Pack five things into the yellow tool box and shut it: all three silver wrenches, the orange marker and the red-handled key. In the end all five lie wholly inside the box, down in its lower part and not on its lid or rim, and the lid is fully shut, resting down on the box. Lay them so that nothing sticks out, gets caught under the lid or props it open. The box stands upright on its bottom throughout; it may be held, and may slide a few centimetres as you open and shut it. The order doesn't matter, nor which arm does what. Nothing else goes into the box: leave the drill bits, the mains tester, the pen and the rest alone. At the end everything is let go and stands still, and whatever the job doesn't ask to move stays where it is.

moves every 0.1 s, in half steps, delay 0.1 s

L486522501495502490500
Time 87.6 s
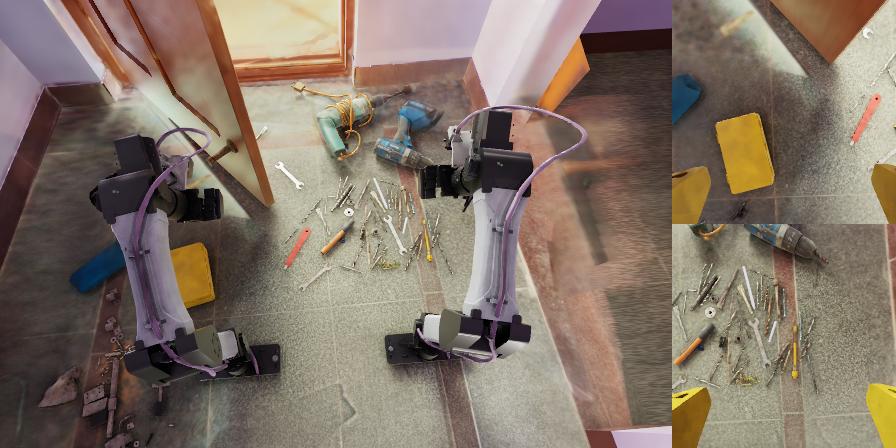C563 R558667358497587549600501505094 L422669348498589545600499507094

L473544503489504482500
L462562504487506470500
L462570507488512462500
L463566505494512455500
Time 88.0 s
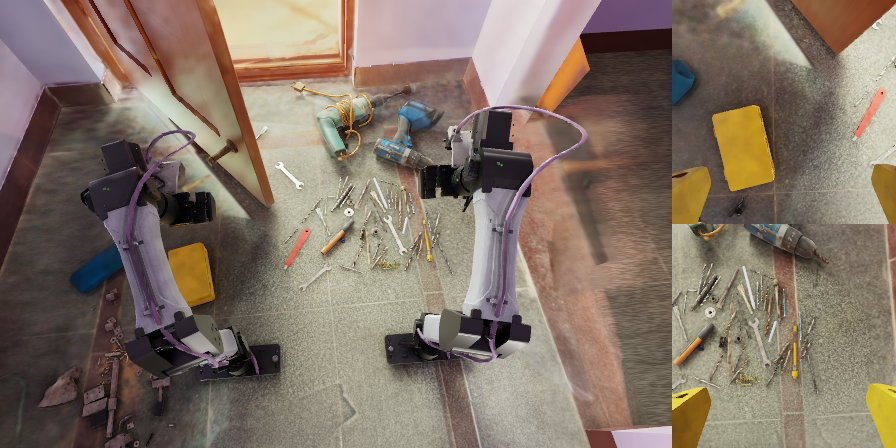C563 R558667358497587549600501505094 L417675348502592540599493509094

L466562505501512453500
L468556503510510450500
L469552505514506448500
L466548505521502449500
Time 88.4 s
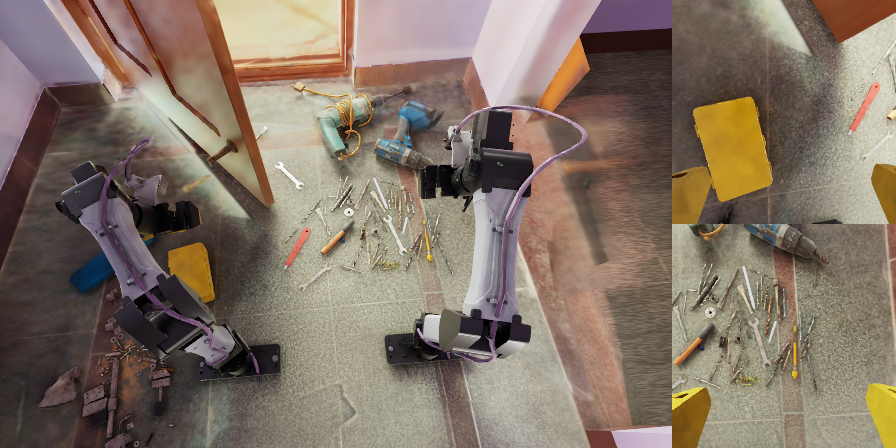C563 R558667358497587549600501505094 L406688347525590535595470511094

L463546505525498450500
L462542504528494450500
L459540504531490453500
L458538505533486454500
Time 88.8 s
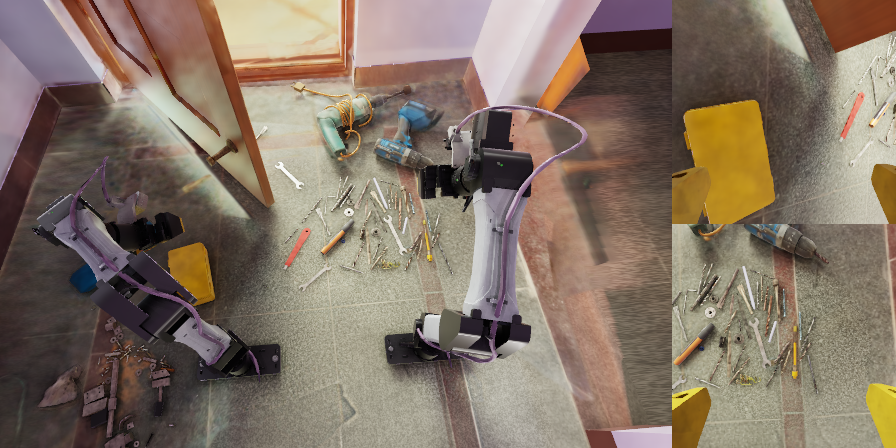C563 R558667358497587549600501505094 L397698346542580543584448513094

L458538503534482455500
L456538501536478457500
L456540498534476458500
L473522503528482469500
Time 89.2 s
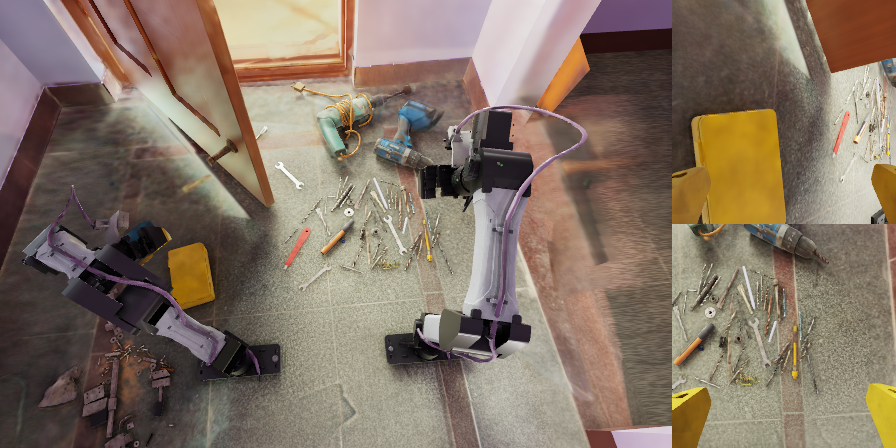C563 R558667358497587549600501505094 L388708344551564557570430515094

L478518504524482473500
L480516504523482475500
L479522500521480473500
L484516500516484476500
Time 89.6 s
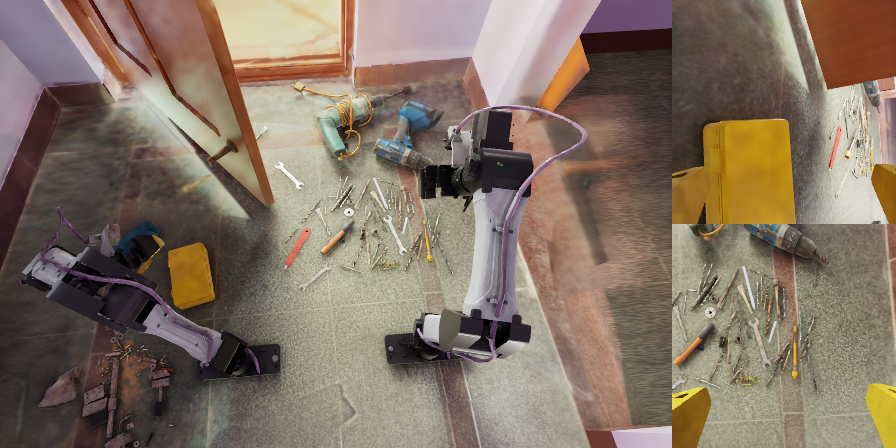C563 R558667358497587549600501505094 L384714343553553566561422515094

L489512501514488478500
L492506503514488481500
L492508501512488481500
L492508501512488481500
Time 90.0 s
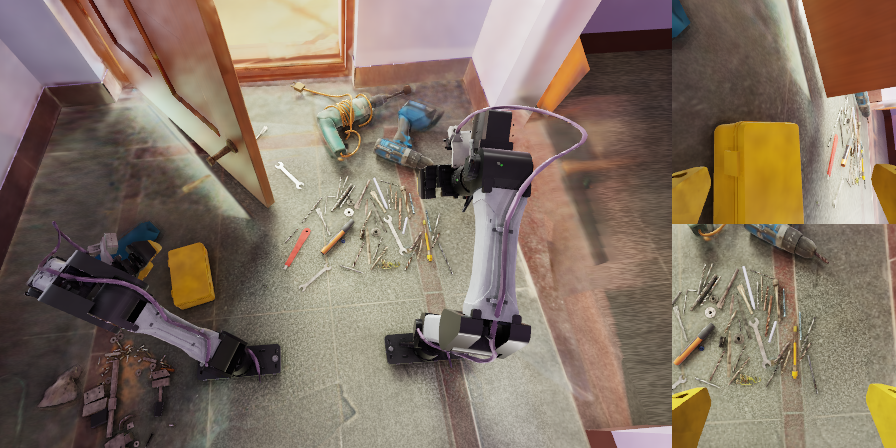C563 R558667358497587549600501505094 L381718343553547571555418515094

L494506500510488482500
L494506500509488481500
L496506499509488481500
L493506499509490481500
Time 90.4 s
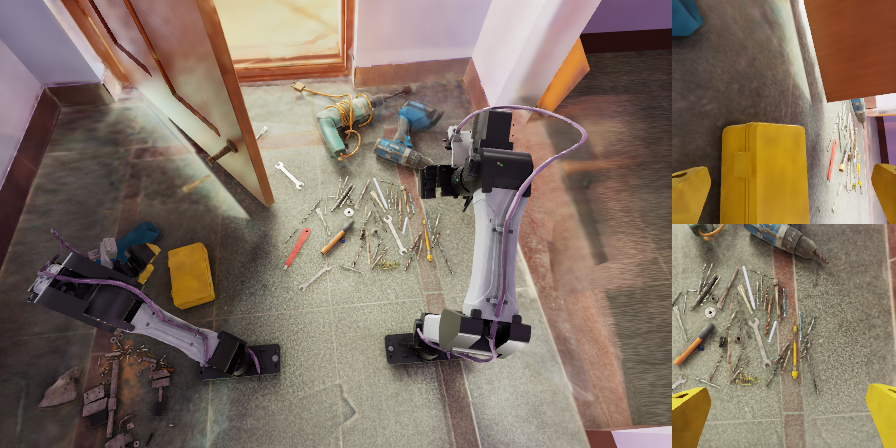C563 R558667358497587549600501505094 L380721342552544573551415515094

L497502500507490483500
L500496500508492485500
L501488501508494488500
L501488501506494490500
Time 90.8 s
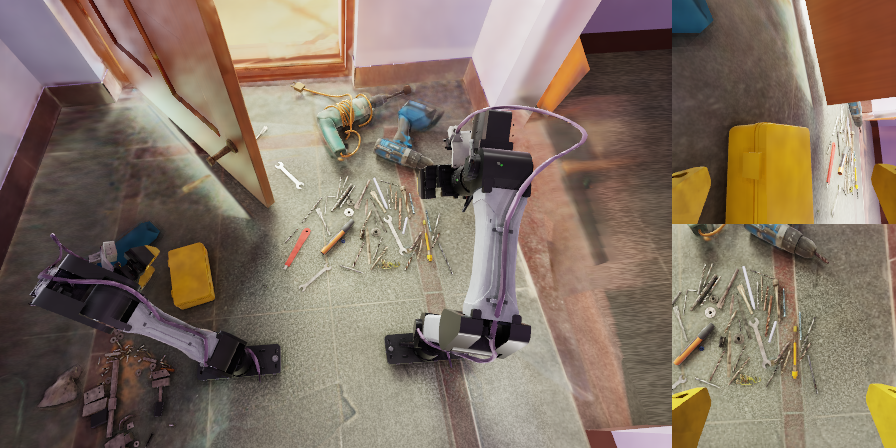C563 R558667358497587549600501505094 L379723342552542574549414515094

L501488501505494488500
L503488500505494488500
L503490500505494488500
L504494498504496490500
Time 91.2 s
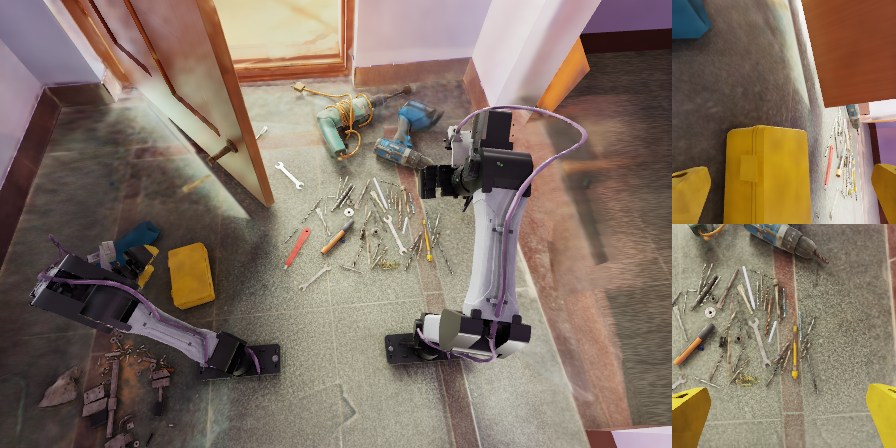C563 R558667358497587549600501505094 L379722342551540576548413514094

L506498500501498493500
L506500500
hold
hold
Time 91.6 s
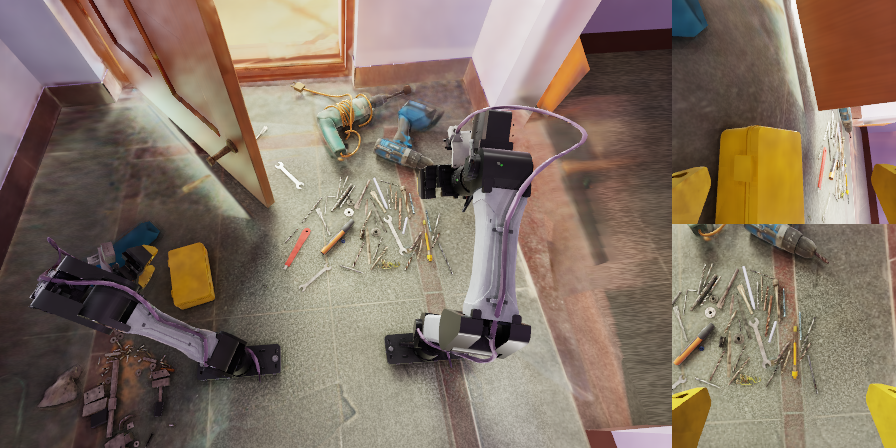C563 R558667358497587549600501505094 L379721342551537577544411513094

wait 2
L510518504500502494500
L519536509502502489500
L531542514503502487500
L536538516504502493500
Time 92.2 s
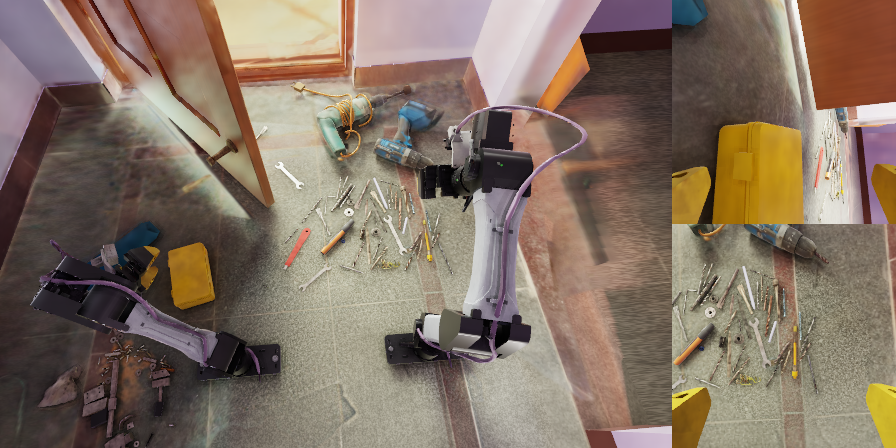C563 R558667358497587549600501505094 L381724342553535577539409514094

L535520521
L531508522505502507500
L517490517503502508500
L506478511503504508500
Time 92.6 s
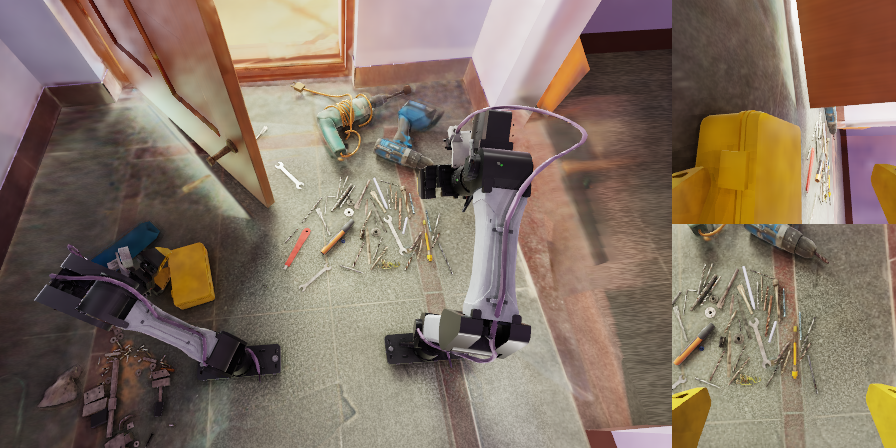C563 R558667358497587549600501505094 L388727344554529579532406513094

L496466507503504505500
L495452506503502503500
L498440506
L502434507504502504500
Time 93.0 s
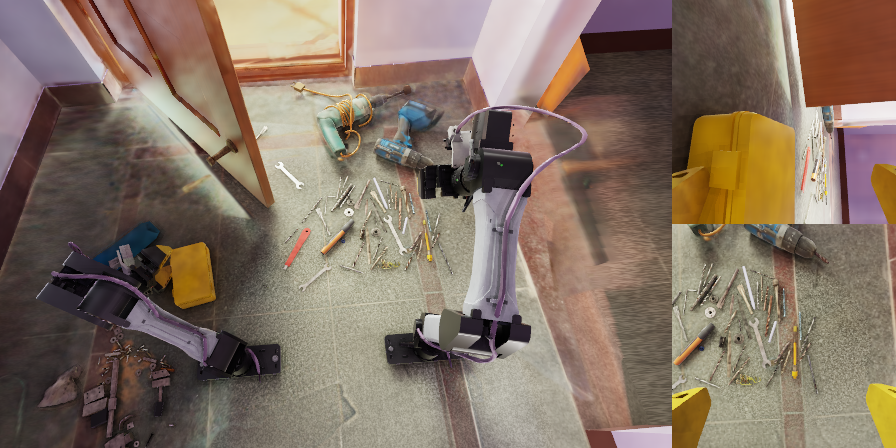C563 R558667358497587549600501505094 L388725344556529578531406513094

L509428508505502507500
L510426509506502508500
L516430512503502511500
L519434514502502510500
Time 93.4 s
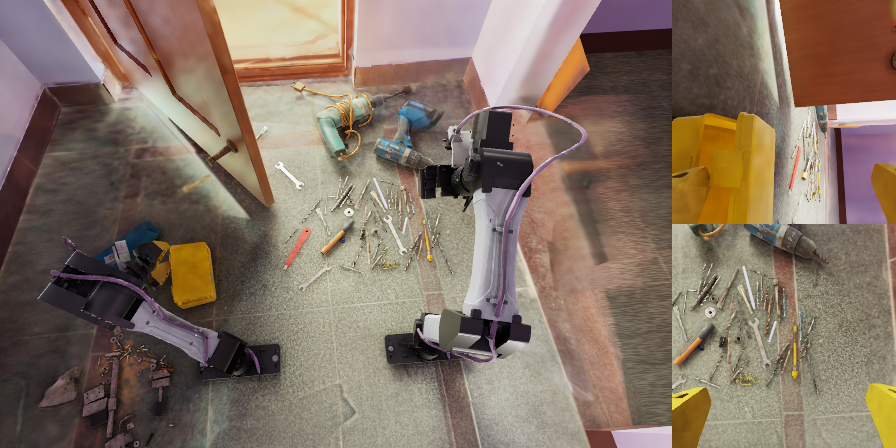C563 R558667358497587549600501505094 L389718344556528578531406512094

L525438514501502511500
L528444514499500510500
L529450512498500511500
L529454515499500513500
